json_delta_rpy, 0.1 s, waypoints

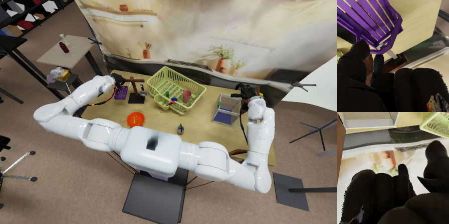R 514 -383 355, 36 77 -53, -92 38 -7, 44, tips 3 -110 211, 4 -175 195, -4 -126 111, 10 -126 101, 20 -115 89. L 479 443 237, 5 -25 -97, 98 22 -1, 19, tips 14 142 194, 18 165 185, -1 135 104, 16 126 89, 28 121 85. Camera -138 -92 1042, 50 12 -86, 24 -97 0

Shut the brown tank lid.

{"right": {"position": {"x": 13.1, "y": -12.5, "z": 16.9}, "rotation": {"roll": -0.9, "pitch": -0.2, "yaw": 0.6}, "grip": 0.44, "middle": {"middle_x": -0.1, "middle_y": 0.0, "middle_z": -0.1}}, "left": {"position": {"x": 0.1, "y": -0.2, "z": -0.1}, "rotation": {"roll": 0.3, "pitch": 0.1, "yaw": -0.5}, "grip": 0.24, "thumb": {"thumb_x": 0.7, "thumb_y": 0.5, "thumb_z": -0.4}, "index": {"index_x": 0.3, "index_y": -0.8, "index_z": -0.5}}}
